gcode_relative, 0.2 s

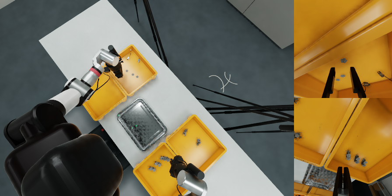R 267 -323 136, 0 0 -100, -85 -52 0, 3. L 377 412 51, -8 4 -100, 50 87 0, 32. Camera 301 -21 1019, 12 14 -98, 78 -63 0

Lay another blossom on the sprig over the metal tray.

T1 G91 G1 X5.0 Y-13.9 Z-8.6 A0.1 B-0.5 C-0.4 S0.0
T2 G91 G1 X0.0 Y0.0 Z0.0 A0.0 B0.0 C0.0 S32.3
